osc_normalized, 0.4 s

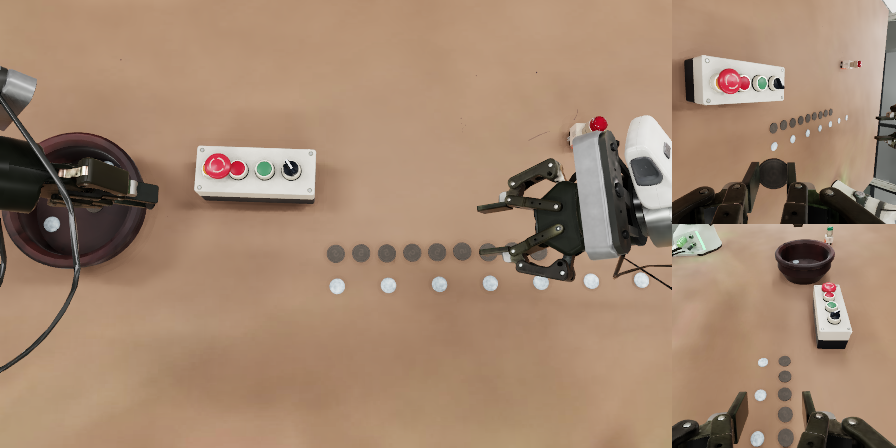R 390 -310 213, -3 75 -66, 100 3 -1, 50. L 420 106 229, 1 -77 -64, 3 -64 77, 27. Camera 267 -113 892, 18 -2 -98, 2 -100 2

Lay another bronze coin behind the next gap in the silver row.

[0.009, 0.315, 0.107, 0.286, 0.010, 0.000, -0.13, -0.053, -0.271, 0.066, -0.294, -0.005, -0.001, 0.99]
